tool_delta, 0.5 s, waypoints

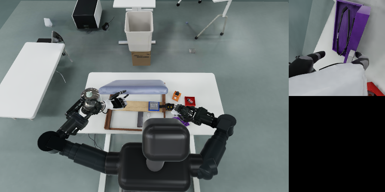R 251 1157 481, 50 79 -34, -42 57 71, 59, tips 9 145 168, 8 216 171, -6 152 121, -27 157 118, -48 161 114. L -128 867 530, 64 -25 73, 17 97 19, 61, tips 38 115 191, 41 188 195, 43 128 145, 61 132 143, 79 133 137. Camera 1241, -1 86 50, 100 1 0

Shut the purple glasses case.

R511457521501500500506t500501500i500500500l500500500 L500500500500500500504t500501500i500500500
